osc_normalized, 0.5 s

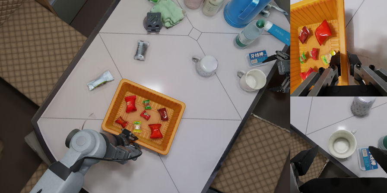R 584 -235 126, -5 46 -88, 100 10 0, 100. L 352 234 81, 6 -40 -92, -90 37 -22, 12. Camera 375 223 1110, 13 -2 -99, 0 -100 2

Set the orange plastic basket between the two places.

[0.000, 0.000, 0.000, 0.000, 0.000, 0.000, -1.00, 0.233, -0.156, -0.066, 0.000, 0.000, 0.000, 1.00]
